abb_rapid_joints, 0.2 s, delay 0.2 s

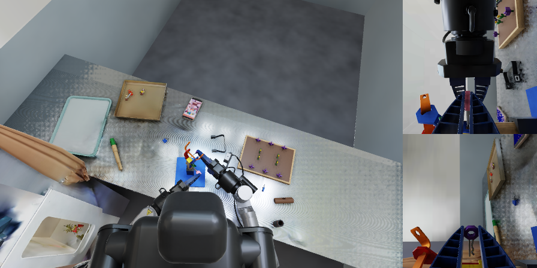R joints 4 -15 10 -108 -101 34 -89, 415 -37 165, 72 70 0, 1 -1 -100, 19. L joints 17 25 -34 -125 -83 -11 93, 304 -34 168, 67 -74 -1, -1 0 -100, 7. Camera 30 -36 1193, 43 -1 -90, 1 -100 2
T_ROB_R: MoveAbsJ [4.4,-15.3,9.5,-108.1,-100.8,33.8,-89.3], vmax, fine, tool0;
T_ROB_R: g_MoveTo 19.2;
T_ROB_L: MoveAbsJ [16.7,25.4,-34.4,-124.7,-82.6,-10.6,92.9], vmax, fine, tool0;
T_ROB_L: g_MoveTo 6.7;

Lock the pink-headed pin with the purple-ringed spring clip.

T_ROB_R: g_MoveTo 0.0;
T_ROB_L: MoveAbsJ [16.4,25.2,-34.5,-124.5,-83.5,-10.7,92.0], vmax, fine, tool0;
T_ROB_L: g_MoveTo 0.0;
